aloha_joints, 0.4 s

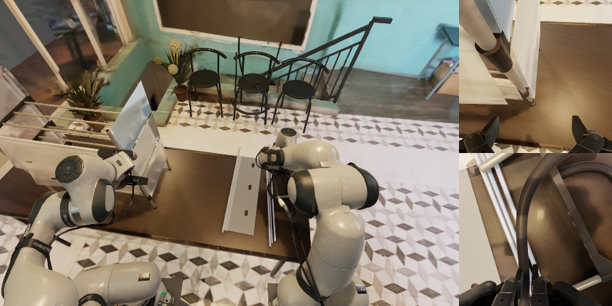R joints 5 23 -1 -119 2 143 24, 588 -260 85, 1 2 -100, -38 -93 -2, 14. L joints 8 -63 3 -164 -2 127 12, 345 360 375, 45 1 -89, -2 -100 -2, 89. Camera -97 -42 1116, 63 3 -78, 4 -100 0
[0.141, -1.106, 0.053, -2.859, -0.028, 2.215, 0.201, 1.00, 0.088, 0.399, -0.015, -2.085, 0.034, 2.494, 0.420, 0.16]

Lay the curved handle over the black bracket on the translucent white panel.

[0.141, -1.106, 0.053, -2.859, -0.028, 2.215, 0.201, 1.00, 0.178, 0.358, 0.020, -2.066, 0.012, 2.394, 0.508, 0.00]
